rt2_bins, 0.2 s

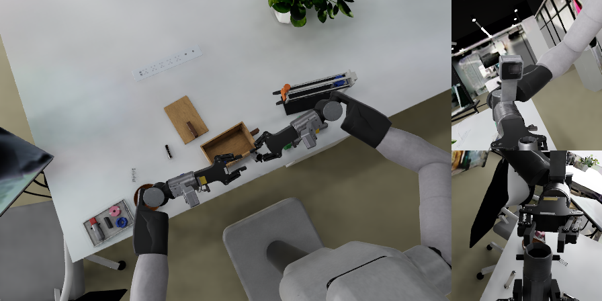R 409 10 246, -10 98 -18, 91 16 37, 25. L 401 71 271, -7 -100 2, -91 5 -41, 29. Camera 283 172 1120, 20 -9 -98, -41 -91 0

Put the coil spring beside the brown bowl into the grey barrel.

0 129 129 126 123 133 123 211 129 142 124 141 115 128 160
